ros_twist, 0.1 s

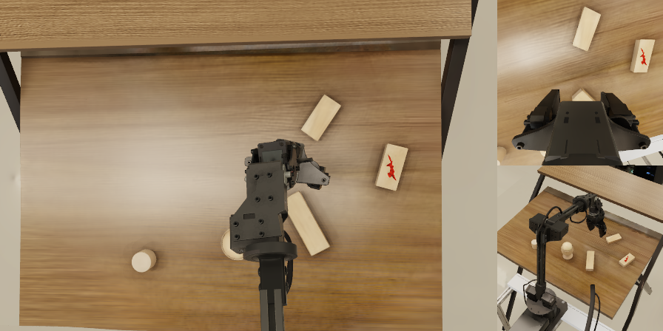R 353 -8 105, 4 -15 -99, -26 -96 13, 49. Camera 349 -10 786, 2 8 -100, -2 -100 -8

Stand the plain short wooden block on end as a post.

twist: {linear: {x: 0.091, y: -0.028, z: -0.024}, angular: {x: 0.17, y: 0.08, z: -0.26}}
gripper: {position: 0.049}
